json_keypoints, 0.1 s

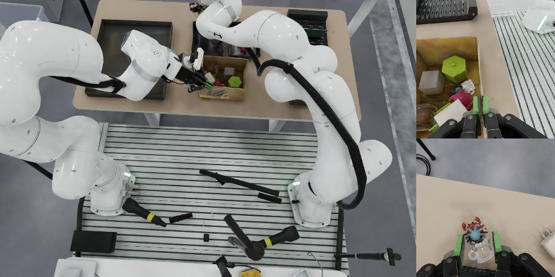R 758 74 58, 51 14 -85, 25 -97 -1, 38. L 343 30 95, -6 -76 -64, -100 7 0, 3. Camera -203 7 988, 34 1 -94, 5 -100 0
{"right": {"points": [697.2, 57.9, 160.0, 750.8, 102.2, 58.0, 765.2, 46.4, 57.6]}, "left": {"points": [349.4, 121.9, 172.4, 330.8, 31.2, 95.2, 354.2, 29.4, 95.2]}}

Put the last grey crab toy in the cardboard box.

{"right": {"points": [666.9, 49.9, 174.0, 725.8, 76.3, 71.4, 730.0, 43.1, 70.7]}, "left": {"points": [349.2, 121.9, 172.4, 332.4, 31.0, 95.2, 352.4, 29.5, 95.2]}}
